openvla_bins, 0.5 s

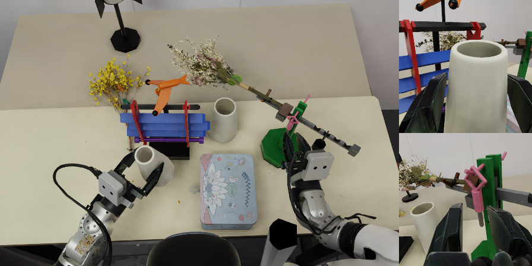R 204 8 754, -13 -87 47, 98 -3 21, 22. L -105 53 724, 58 -78 23, 80 52 -29, 54. Camera 864, -1 -46 -89

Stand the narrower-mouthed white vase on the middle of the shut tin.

128 128 128 128 128 128 70 173 126 119 130 147 173 39
